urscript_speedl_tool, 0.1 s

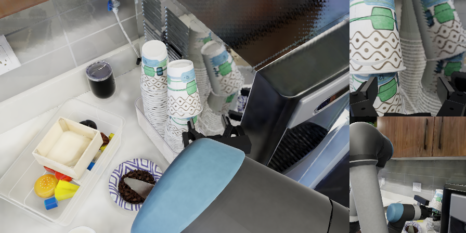R 76 643 419, -14 26 96, 99 0 14, 67. Camera 895, 0 83 56, 100 0 0

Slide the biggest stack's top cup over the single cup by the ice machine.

speedl(in_tool([0.059, -0.013, 0.002, 0.00, 0.00, 0.00]), a=5)
rq_move(53)
